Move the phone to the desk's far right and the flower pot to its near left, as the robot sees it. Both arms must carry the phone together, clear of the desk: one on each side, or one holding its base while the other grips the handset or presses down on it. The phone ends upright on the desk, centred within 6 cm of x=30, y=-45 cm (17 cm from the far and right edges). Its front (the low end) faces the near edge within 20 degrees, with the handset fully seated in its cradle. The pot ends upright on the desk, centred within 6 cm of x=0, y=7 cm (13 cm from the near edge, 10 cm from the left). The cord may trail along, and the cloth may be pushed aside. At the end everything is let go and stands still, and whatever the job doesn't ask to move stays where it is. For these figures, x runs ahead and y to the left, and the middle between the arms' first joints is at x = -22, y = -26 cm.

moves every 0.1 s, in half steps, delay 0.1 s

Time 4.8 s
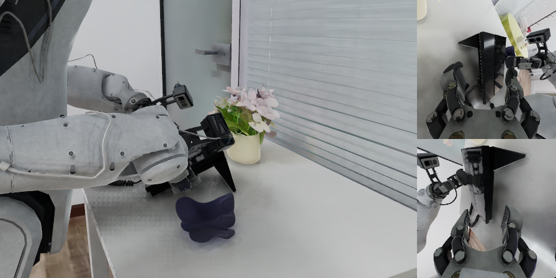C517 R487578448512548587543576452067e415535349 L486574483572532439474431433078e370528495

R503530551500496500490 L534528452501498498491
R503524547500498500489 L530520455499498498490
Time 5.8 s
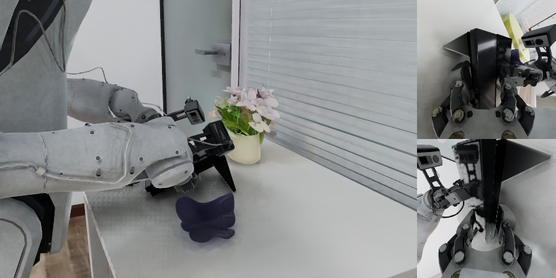C517 R488585461510548587544577453043e420538357 L494580472573532440475430433053e376532490

L501498496
hold
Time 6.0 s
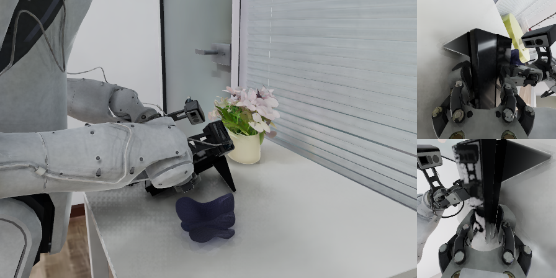C517 R488585461510548587544577453043e420538357 L494580472573532440475430433053e376532490

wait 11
R501492498 L499490496
R500482500 L500480494
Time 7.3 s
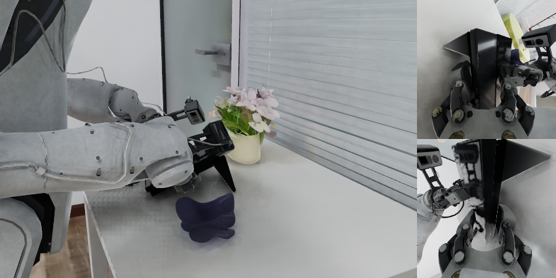C517 R487584460510548587543576452043e420538357 L493580472573532440475431432053e376532490

R501472496500498500490 L501468490
R502466492 L500462485501498498490
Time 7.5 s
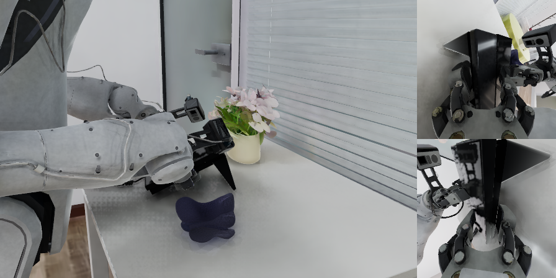C517 R488582460510549587543576452043e420538357 L494578472573533440476431432053e375532490

R503464484501494498490 L500462479501496498490
R502468480501494498490 L499466475499496498490
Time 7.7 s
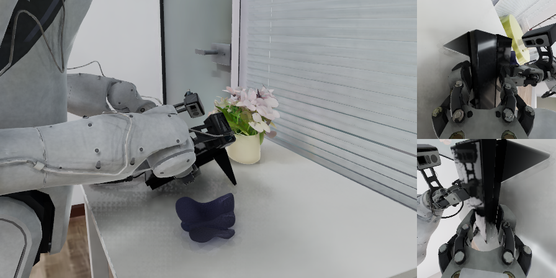C517 R488579459508549587544576453043e420538356 L494574470574533442477431431053e373531489

R502480486 L499478481
R499492496 L499490489
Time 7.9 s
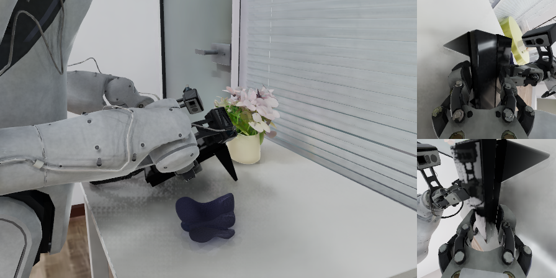C517 R488577457507549587545576454043e420538355 L494572469575533442477431431053e372531488

L500494494
L500494494
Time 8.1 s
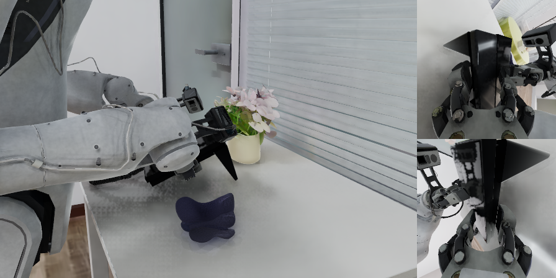C517 R488577457507549587545576454043e420538355 L493572469575533443477431431053e371531488

R501496502 L499494496
L501496496
L502496494
L502496494
L501496496
L499496496
L502496494
L502496494
L499496496
R513496483 L513494479498498499490
R527494466502496501490 L524492461
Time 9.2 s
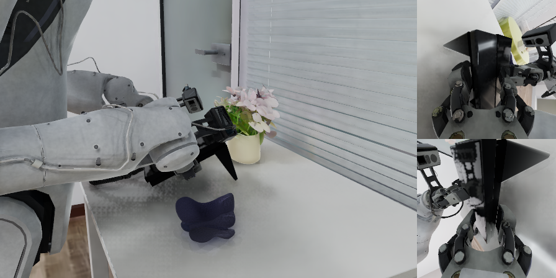C517 R488577456507549587545576454043e421538354 L494572467575533443478431431053e372532487

R546492451501494498490 L544490444498496499490
R559492445501494498490 L557490438499494498490
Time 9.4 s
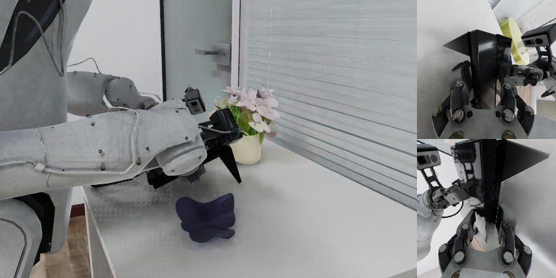C517 R492576451505549587546577455043e423539352 L498572463576533444479431431052e374533484

R577494440501494498490 L573490432499494498490
R590494437501492498490 L584492431499494498490
